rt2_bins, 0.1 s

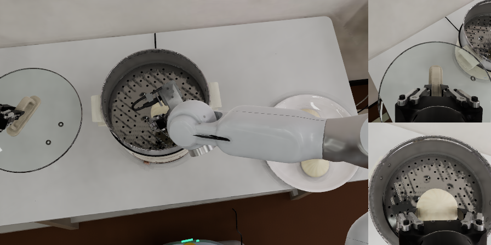R 546 35 230, 41 18 -90, 42 -91 1, 77. L 551 398 308, 38 -26 -89, -56 -83 0, 18. Camera 188 18 1241, 31 -2 -95, -8 -100 0

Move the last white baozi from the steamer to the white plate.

0 129 126 133 128 127 128 44 128 128 128 128 128 128 255
